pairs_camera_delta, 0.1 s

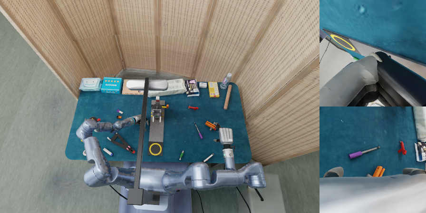R 376 172 1181, -38 -5 92, 4 -100 -3, 96, tips -13 75 142, -19 157 146, -29 85 92, -45 83 82, -60 78 70. L -102 156 1350, 67 68 29, 23 -57 79, 59, tips -1 84 128, 15 133 146, 19 65 66, 34 65 59, 50 71 53. Camera 1322, 0 -46 -89

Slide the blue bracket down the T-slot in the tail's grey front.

L: position x=-32 y=-23 z=+6 rotation rx=+4.7 ry=+0.5 rz=+2.4 grip=-4 thumb thumb_x=+0 thumb_y=-1 thumb_z=+1
